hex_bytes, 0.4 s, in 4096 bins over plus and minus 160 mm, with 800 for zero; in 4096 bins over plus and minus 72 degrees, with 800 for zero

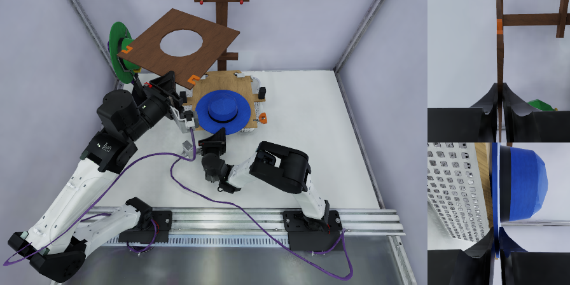R 3 717 432, -1 2 100, 0 -100 2, 4. L -126 419 423, 61 1 79, -1 100 -1, 5. Camera 842, -3 88 47, 100 4 0

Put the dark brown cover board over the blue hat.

8017F77FB8088087FF9607FF8058057FE800800FFF
